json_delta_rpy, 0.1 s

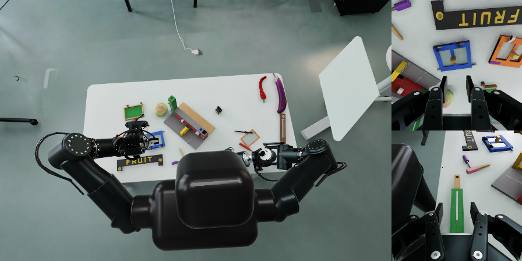R 202 -99 69, 1 80 -61, 100 -1 -1, 48. L 325 239 153, 33 0 -95, 0 100 1, 32. Camera 9 17 1214, 31 -1 -95, -7 -100 -1

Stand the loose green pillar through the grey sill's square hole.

{"right": {"position": {"x": -0.5, "y": 1.3, "z": -2.7}, "grip": 0.56}}
